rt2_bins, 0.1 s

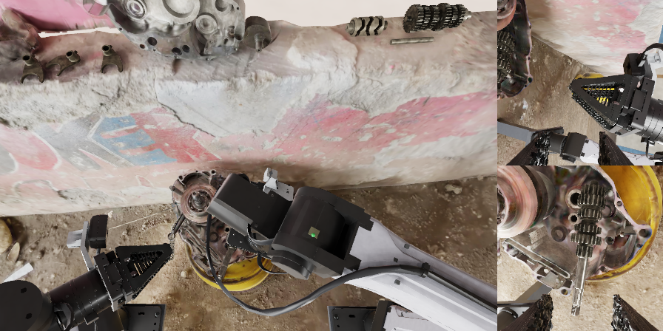R 165 -5 213, 20 24 -95, -25 -92 -29, 39. L 117 134 274, 55 -74 -39, 15 -37 91, 33. Camera 58 -4 718, 45 0 -90, 1 -100 0

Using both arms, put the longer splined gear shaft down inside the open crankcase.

0 128 128 128 128 128 128 145 128 128 128 128 128 128 163
